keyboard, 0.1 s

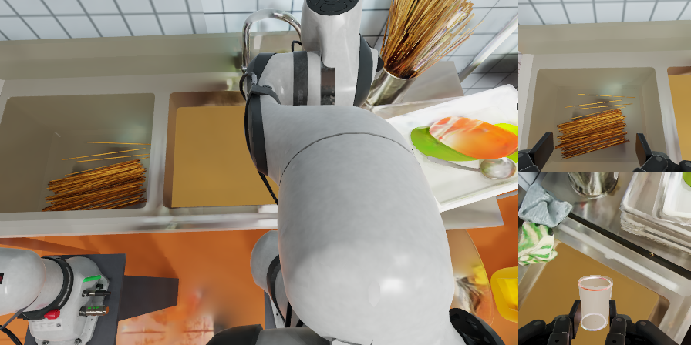R 156 631 408, 18 97 16, 51 4 -86, 34. L -564 493 343, -2 89 45, 100 1 1, 90. Camera 882, 0 94 35, 100 0 0

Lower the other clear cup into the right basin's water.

R> a8 f21 w3 k2
